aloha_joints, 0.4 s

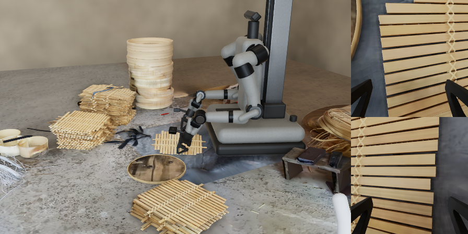R joints 33 14 8 -123 18 60 -9, 395 -191 38, 48 25 -84, -3 -95 -31, 90. L joints 23 14 -9 -114 12 60 -9, 430 92 40, 41 -37 -83, -21 -93 31, 88. Torso joints 11. Base. Camera 560 1964 908, -5 -94 -34, -100 6 0
[0.398, 0.247, -0.150, -1.996, 0.218, 1.047, -0.163, 0.98, 0.582, 0.249, 0.132, -2.150, 0.310, 1.054, -0.157, 1.00, 0.011, 0.000, 0.000, 0.000]

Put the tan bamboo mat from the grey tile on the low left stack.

[0.398, 0.243, -0.153, -1.996, 0.209, 1.047, -0.163, 0.99, 0.579, 0.250, 0.131, -2.149, 0.305, 1.050, -0.162, 0.99, 0.011, 0.000, 0.000, 0.000]
